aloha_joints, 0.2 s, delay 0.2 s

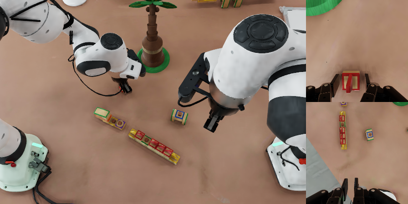R joints 68 -34 17 -134 10 100 22, -3 -155 402, 1 0 -100, 86 -51 1, 17. L joints -30 23 -21 -140 28 159 -17, 279 144 14, 0 0 -100, -86 -52 0, 50. Camera -236 -6 1048, 40 2 -92, 0 -100 -2
[-0.516, 0.401, -0.366, -2.435, 0.496, 2.767, -0.291, 0.56, 1.195, -0.601, 0.300, -2.337, 0.177, 1.741, 0.393, 0.19]

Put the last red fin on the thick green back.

[-0.516, 0.401, -0.364, -2.435, 0.496, 2.768, -0.291, 0.10, 1.195, -0.601, 0.300, -2.337, 0.177, 1.741, 0.393, 0.19]
